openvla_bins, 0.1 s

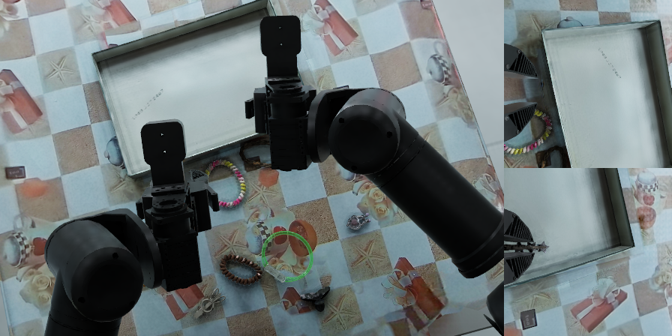R 39 -110 1016, -3 -27 96, 100 -8 1, 11. L -101 20 979, -6 -27 96, 99 -10 3, 28. Camera 1018, 0 -21 -98

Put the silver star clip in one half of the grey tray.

126 131 137 127 127 128 0 129 128 128 128 129 128 74
